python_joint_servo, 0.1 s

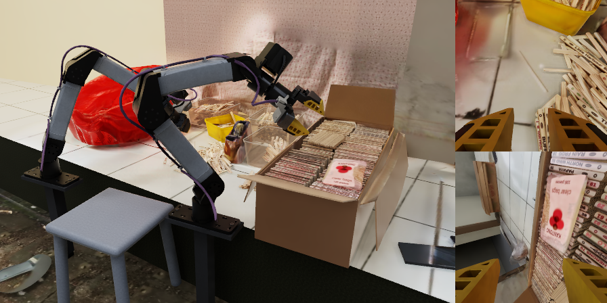R joints -43 55 63 -48 33 114, 133 -549 306, 9 -84 -54, -7 53 -84, 56. L joints -39 114 79 -18 -26 -28, 430 42 103, 69 0 -72, -3 -100 -3, 28. Camera -809 -776 614, 83 41 -38, 45 -90 0
right.servo_j([-0.758, 0.967, 1.104, -0.837, 0.580, 1.991])
right.gripper.move(0.056)
left.servo_j([-0.683, 1.996, 1.380, -0.314, -0.453, -0.487])
left.gripper.move(0.028)

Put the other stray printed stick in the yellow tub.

left.servo_j([-0.747, 1.891, 1.319, -0.380, -0.547, -0.652])
